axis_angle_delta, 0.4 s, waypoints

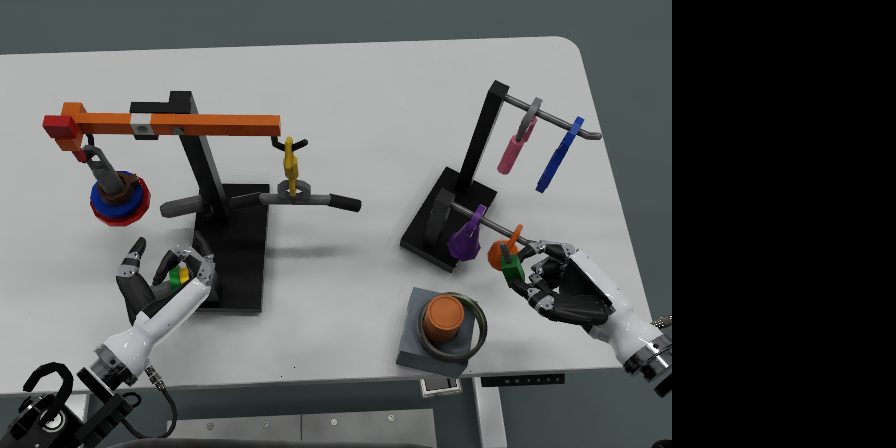R 333 -267 220, 32 85 42, 94 -24 -23, 17, tips -67 117 185, -76 161 203, -73 119 151, -92 124 140, -112 128 130. L 424 140 166, 95 19 -23, 16 -98 -15, 60, tips 48 103 185, 50 195 193, 53 127 144, 74 131 135, 95 135 126. Camera 82 -48 894, 44 -3 -90, -7 -100 0

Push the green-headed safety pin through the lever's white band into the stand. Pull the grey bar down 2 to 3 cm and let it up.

right position: 2.0 10.5 6.6; rotation: 0.87 0.41 0.28 38.0; gripper: 0.0; index: 0.0 -0.1 0.0
left position: -3.4 11.9 0.5; rotation: 0.55 -0.44 0.71 19.0; gripper: 6.6; index: 0.0 0.0 0.0; ring: 0.0 0.0 0.0
